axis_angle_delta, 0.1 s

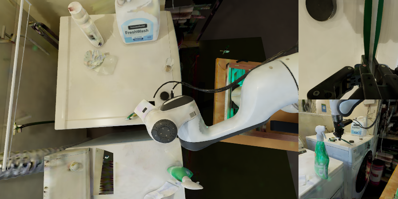R 596 199 120, 11 -20 -97, -19 96 -22, 10. Camera 598 254 836, 2 -17 -99, -99 -13 0

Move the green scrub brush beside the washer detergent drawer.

position: 0.5 0.2 -1.1; rotation: 0.62 -0.76 -0.20 1.0; gripper: 0.0
